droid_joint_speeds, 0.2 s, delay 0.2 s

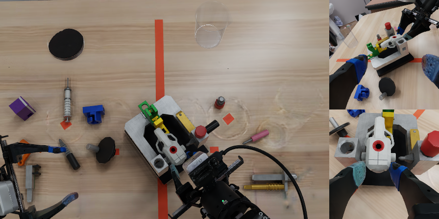R joints -14 26 -29 94 11 5 -10, 255 -41 86, 69 51 -52, 59 -80 -1, 32. L joints -20 -70 66 79 -9 -22 -63, 223 148 197, 27 -95 -16, -93 -21 -30, 69. Camera 129 -4 816, 30 -1 -95, -4 -100 0

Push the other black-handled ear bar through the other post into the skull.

[0.03, 0.02, 0.02, -0.02, 0.03, 0.03, 0.00, 1.00, 0.00, 0.00, 0.00, 0.00, 0.00, 0.00, 0.00, 0.26]
